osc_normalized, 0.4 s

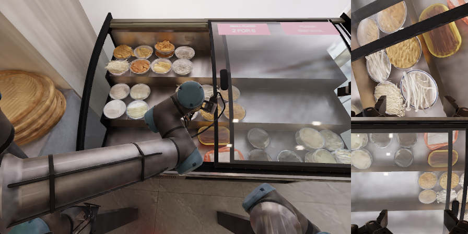R 373 -467 492, 47 2 -89, 0 100 2, 88. L 514 -78 206, 46 -10 -88, -82 33 -47, 87. Camera 115 -20 798, 49 4 -87, 4 -100 -2

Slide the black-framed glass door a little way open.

[0.000, 0.000, 0.000, 0.000, 0.000, 0.000, -1.00, -0.084, -0.138, -0.131, -0.049, -0.001, 0.068, -1.00]
